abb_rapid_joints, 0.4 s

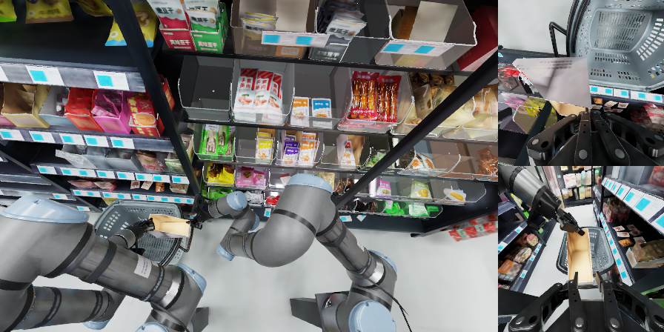R joints -34 -141 -105 21 114 -14, 426 283 656, 2 75 -66, 99 -12 -12, 40. L joints -28 -125 -149 16 50 -122, 435 473 631, 63 -17 -76, 8 98 -16, 1. Camera 110 67 1629, 52 -8 -85, -8 -100 4
T_ROB_R: MoveAbsJ [-33.8,-141.4,-105.4,20.7,114.1,-14.3], vmax, fine, tool0;
T_ROB_R: g_MoveTo 40.2;
T_ROB_L: MoveAbsJ [-28.3,-125.3,-149.3,16.0,50.5,-121.9], vmax, fine, tool0;
T_ROB_L: g_MoveTo 1.1;

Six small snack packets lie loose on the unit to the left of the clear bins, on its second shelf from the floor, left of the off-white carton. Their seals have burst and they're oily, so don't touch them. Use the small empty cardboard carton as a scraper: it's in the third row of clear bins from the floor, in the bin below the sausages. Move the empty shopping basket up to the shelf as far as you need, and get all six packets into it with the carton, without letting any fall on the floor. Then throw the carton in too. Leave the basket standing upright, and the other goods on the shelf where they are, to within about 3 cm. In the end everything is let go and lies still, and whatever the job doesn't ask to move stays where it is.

T_ROB_R: MoveAbsJ [-33.7,-141.5,-105.4,20.7,114.0,-14.2], vmax, fine, tool0;
T_ROB_R: g_MoveTo 40.3;
T_ROB_L: MoveAbsJ [-24.8,-140.8,-131.9,40.1,39.6,-140.2], vmax, fine, tool0;
T_ROB_L: g_MoveTo 0.2;
